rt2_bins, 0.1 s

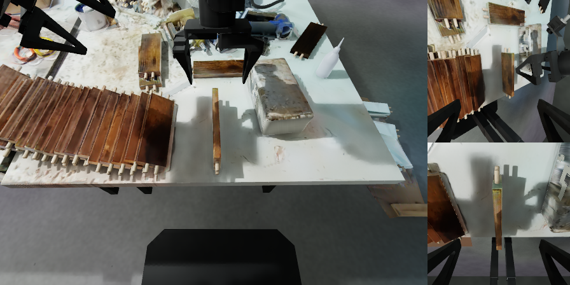R 510 21 128, -28 -1 -96, 0 -100 1, 98. L 512 215 217, 14 -61 -78, -3 -79 61, 95. Base. Camera 219 27 382, 50 0 -87, 0 -100 0

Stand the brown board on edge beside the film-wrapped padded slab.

0 126 128 129 128 129 129 0 128 128 128 128 128 128 8 128 128 128
